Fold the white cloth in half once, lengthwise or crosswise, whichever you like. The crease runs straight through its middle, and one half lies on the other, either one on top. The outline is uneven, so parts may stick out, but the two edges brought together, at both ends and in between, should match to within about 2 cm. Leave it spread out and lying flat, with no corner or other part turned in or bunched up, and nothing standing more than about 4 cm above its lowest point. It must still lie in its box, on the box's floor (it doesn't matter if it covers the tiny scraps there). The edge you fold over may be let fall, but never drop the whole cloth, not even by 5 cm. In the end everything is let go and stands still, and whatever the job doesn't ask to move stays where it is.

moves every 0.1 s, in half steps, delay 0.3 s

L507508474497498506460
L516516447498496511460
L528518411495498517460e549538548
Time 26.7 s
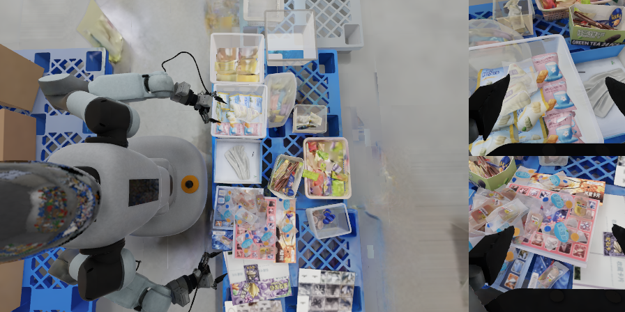C585 R490737152578559521526501403092e348701169 L490733319580557480475502403093e341683323

L534524392492498520460e581518607
L535530383494498521466
L528538384495498523477
L527544386494498524490e680536609
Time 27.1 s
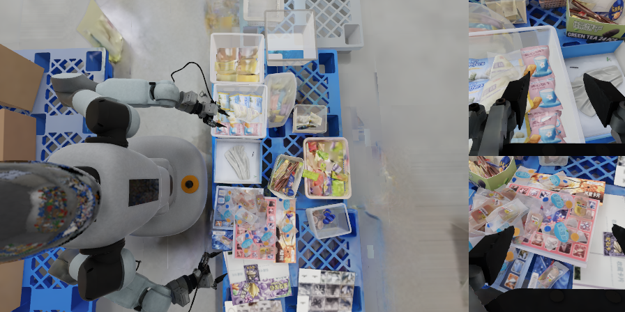C585 R490737152578559521526501403092e348701169 L494738309574565482480496402049e349687330

L528548390494498524500e681562558
L531556401495498523500
L533558402495496523500
L530566405495496523500e624584448
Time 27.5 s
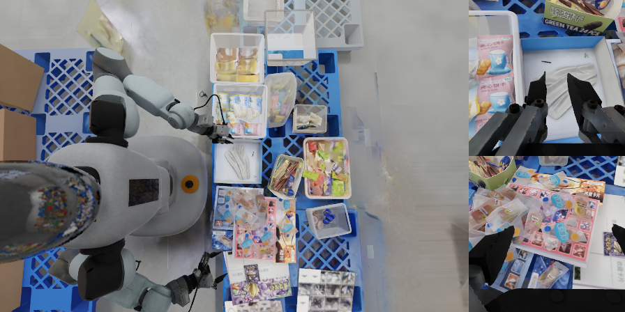C585 R490737152578559521526501403092e348701169 L500746286563576481485488402021e378693353

L530570411494496521500
L526580418494494524500
L525586423494492524500e582550434
L523594434497494524500e580530449
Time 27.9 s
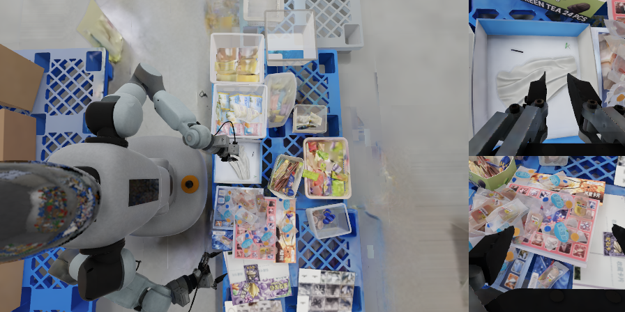C585 R490737152578559521526501403092e348701169 L506758267550584480490482402021e406710347

L520602445497494524500
L515598457495494523500
L511592467497494521500e553506472
L509574481498496514500e549494494
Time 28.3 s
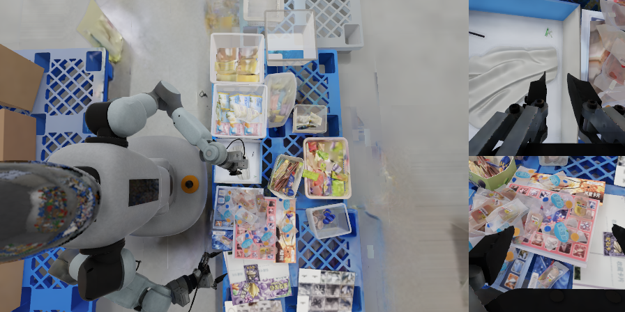C585 R490737152578559521526501403092e348701169 L511776251536591478498477403021e421720334

L509560490500498508500
L503544494
L501530493e529486513
L503514497e526484519
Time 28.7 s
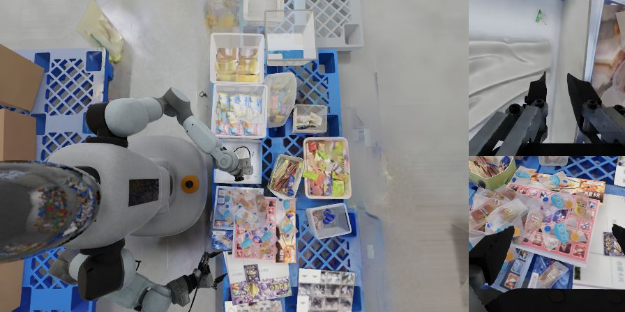C585 R490737152578559521526501403092e348701169 L513792245526594476504474404021e430722328

L503506506
hold
hold
hold
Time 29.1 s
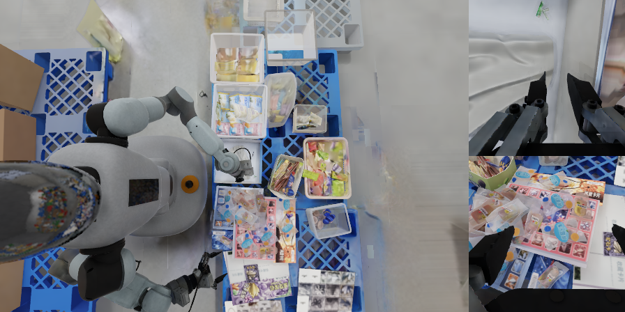C585 R490737152578559521526501403092e348701169 L513797243524594476504474403021e434721329

hold
L503506500
L504510498
L504508498e525482517
L503508497500500497500e531476523
L507510504
L500512500
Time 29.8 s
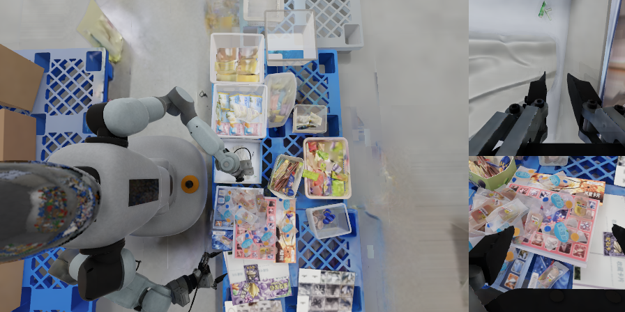C585 R490737152578559521526501403092e348701169 L513798243524594476505474403021e434720329

L503510500
L503510497e523484513
L501508499499502499500e529480516
L503508503
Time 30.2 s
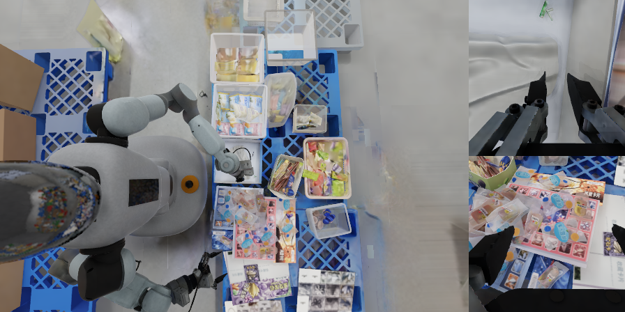C585 R490737152578559521526501403092e348701169 L514800244525594477504475403021e438718332

L501512501
L501512499
L500512497e516492504
L499512499e519490504
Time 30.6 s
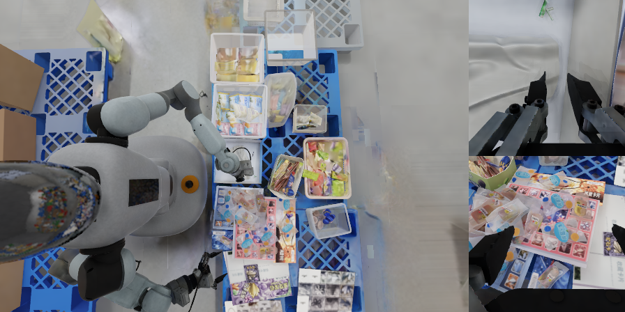C585 R490737152578559521526501403092e348701169 L514802243526594476503474403021e441715334

L500500500
L500500500
hold
hold
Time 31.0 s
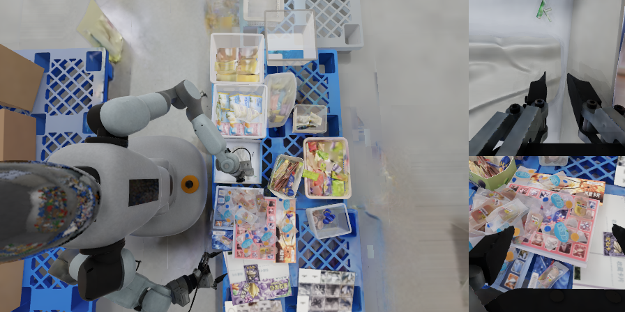C585 R490737152578559521526501403092e348701169 L515803243526593475503473404020e443714334

L499502499500500500479
L499504499500500500479
L500502500500500500487
L500500500499500499491
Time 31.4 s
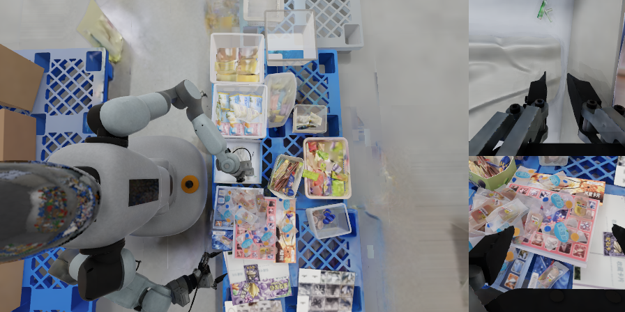C585 R490737152578559521526501403092e348701169 L515803243526593475503474404017e443714334

L499500499499500499491
L499500499500500500491
hold
hold
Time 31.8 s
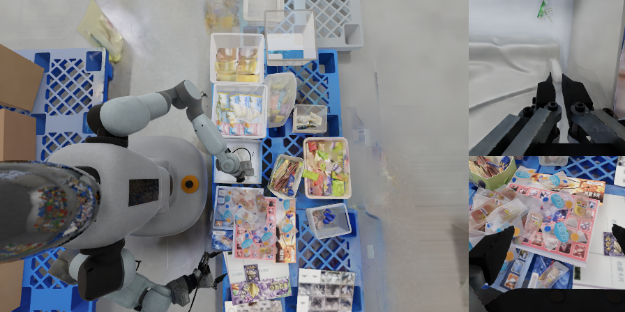C585 R490737152578559521526501403092e348701169 L515804243526593475503474404009e443714334

hold
hold
L500480500503498503491
L500462500505496507491
L503436503503486508491
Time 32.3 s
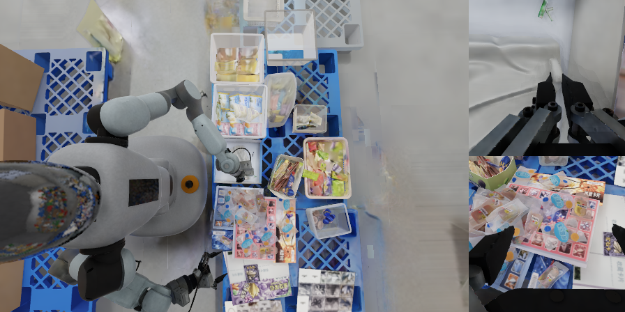C585 R490737152578559521526501403092e348701169 L515804243526593475503474404009e444714334

L502422513503478508491
L494418524505472507491
L490422537506470508491
L482438552506476508491
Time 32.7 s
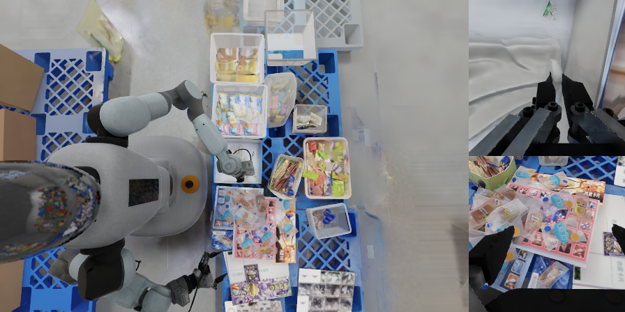C585 R490737152578559521526501403092e348701169 L513796245522596481512478403009e445714334

L480450560507482507491e506466541
L476470570510482507491e506460546
L476484576513484507492
L469506578517484508491
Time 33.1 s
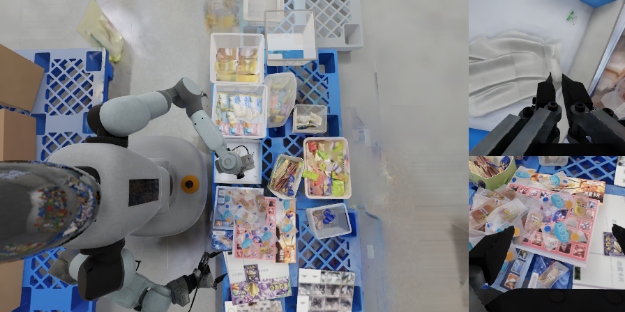C585 R490737152578559521526501403092e348701169 L510783254518598489532484407009e444712336

L469520575520482508492
L472538566519482509492e522468520
L478548562520480508492e530468514
L487556553519480506492
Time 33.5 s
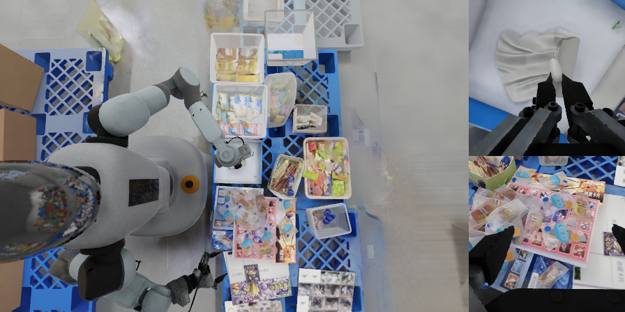C585 R490737152578559521526501403092e348701169 L504781269513599501544495410009e444706343

L487558540517482505492
L491550527514486505492e526498486
L494542519512490505492e532492486
L505524513507494501492
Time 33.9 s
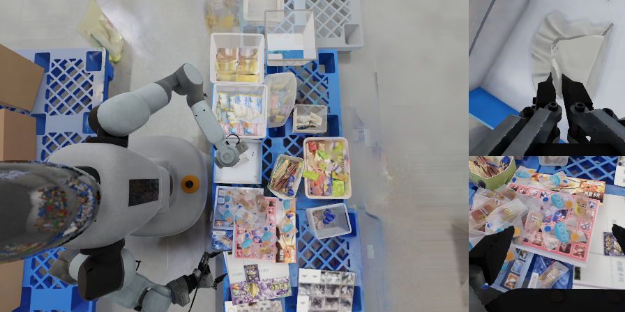C585 R490737152578559521526501403092e348701169 L500791280507599515555509417009e448702345

L503518508
L503508503
L503504503e516488501
Le516488501
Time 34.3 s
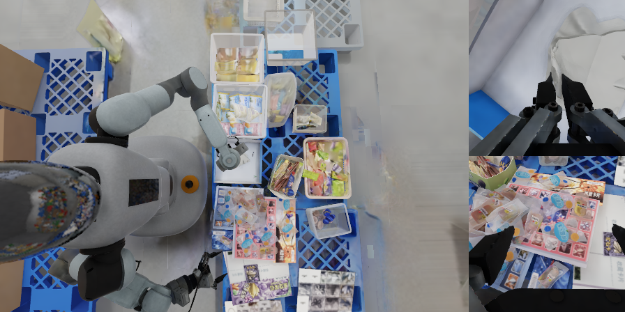C585 R490737152578559521526501403092e348701169 L498798283503597522560516421009e452702342

L504500504
L503500503
hold
hold
